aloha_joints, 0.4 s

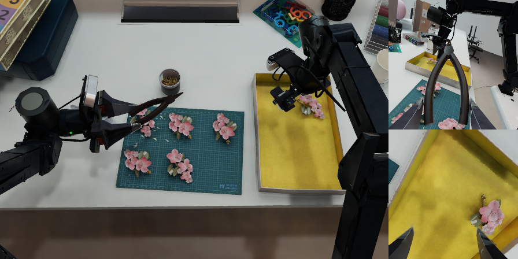R joints 4 124 114 -74 -4 -29, 443 -260 87, 7 8 -99, 55 -83 -2, 68. L joints -5 99 44 54 79 -15, 343 105 186, 12 -99 0, -95 -11 30, 49. Camera -3 -5 851, 43 -2 -90, -1 -100 2
[-0.085, 1.729, 0.777, 0.940, 1.381, -0.261, 0.55, 0.074, 2.160, 1.995, -1.288, -0.068, -0.509, 0.77]

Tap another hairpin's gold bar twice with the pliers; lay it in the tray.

[-0.085, 1.729, 0.777, 0.940, 1.381, -0.261, 0.34, 0.241, 2.110, 1.914, -1.233, -0.011, -0.162, 0.78]
